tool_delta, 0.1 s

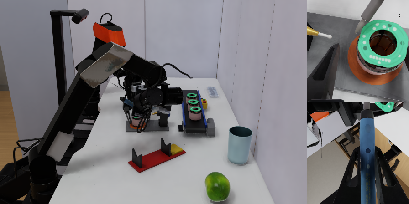R -69 460 1034, -36 51 78, -15 79 -59, 15. L -54 546 1089, 19 59 -79, -97 0 -24, 69. Camera 573, 0 40 92, 100 0 0

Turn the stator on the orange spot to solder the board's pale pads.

R500500500500500500485 L502506499514501491501
